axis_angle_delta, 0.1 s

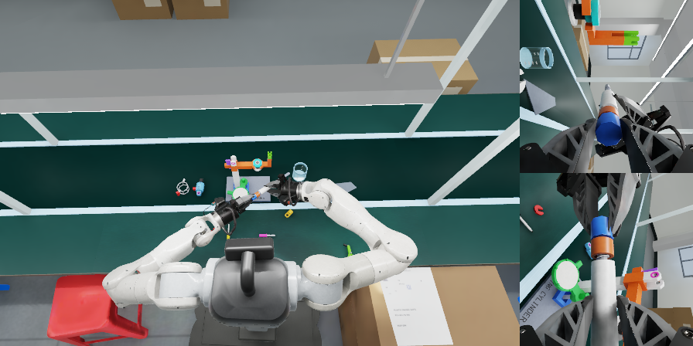R 426 -67 277, 34 82 -47, 46 29 84, 22. L 378 1 276, 57 -82 1, 0 1 100, 22. Camera -152 -30 1395, 50 0 -86, -2 -100 -1

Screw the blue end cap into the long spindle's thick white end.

right position: -0.1 -0.1 -0.2; rotation: 0.82 0.57 -0.02 4.6; gripper: 0.0
left position: 0.0 -0.1 0.4; rotation: 0.83 0.56 0.00 4.1; gripper: 0.0
